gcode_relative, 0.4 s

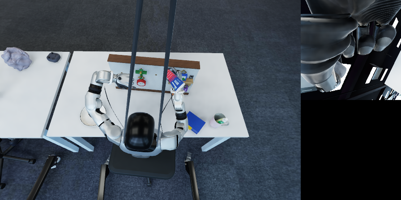R 361 -98 391, 18 91 37, 55 -40 73, 16, tips -41 78 127, -38 107 127, -32 75 77, -47 78 73, -57 81 60. L 270 96 332, 7 -13 -99, 1 -99 14, 38, tips 12 72 133, 10 124 131, 14 81 76, 29 84 75, 42 84 66. Camera -196 -47 1057, 48 3 -88, 9 -100 2

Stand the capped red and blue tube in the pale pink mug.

T1 G91 G1 X-5.0 Y-30.0 Z27.5 A10.2 B-0.5 C1.4 S0.0
T2 G91 G1 X-0.1 Y-0.1 Z-0.3 A0.1 B0.0 C-0.1 S42.3
